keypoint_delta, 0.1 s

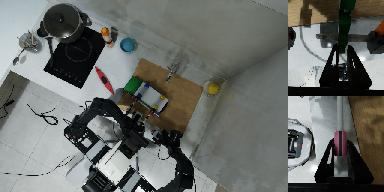R 76 1404 -23, -60 66 45, 60 0 80, 18. L -54 1405 44, 20 94 29, 82 0 -57, 12. Camera 1458, 1 99 16, 100 -1 0

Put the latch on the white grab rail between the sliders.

R491499506509498516487497488 L500500500490500507510500493
